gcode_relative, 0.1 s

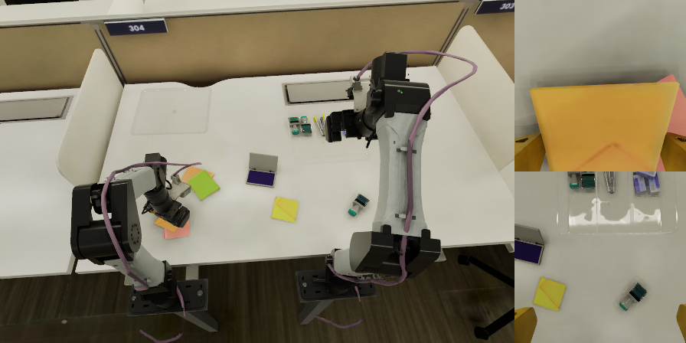R 282 -273 319, 48 0 -88, 0 -100 1, 94. L 238 245 15, -1 1 -100, -52 -86 0, 74. Camera -166 -19 870, 54 -2 -84, -7 -100 -2

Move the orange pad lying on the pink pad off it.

T2 G91 G1 X7.6 Y13.0 Z7.8 A-0.2 B0.3 C-1.0 S67.4
